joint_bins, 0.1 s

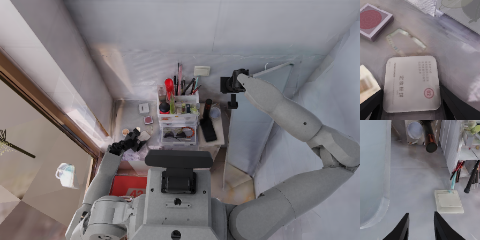R joints -90 -61 82 114 23 38 75, 591 -201 463, 41 7 -91, -6 100 5, 28. L joints -15 32 -6 -98 7 22 35, 486 259 16, 58 -52 -63, -67 -74 -1, 63. Camera -30 -15 1413, 42 3 -91, 5 -100 -1

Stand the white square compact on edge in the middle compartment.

128 128 128 128 128 128 128 81 126 130 129 119 126 133 127 160
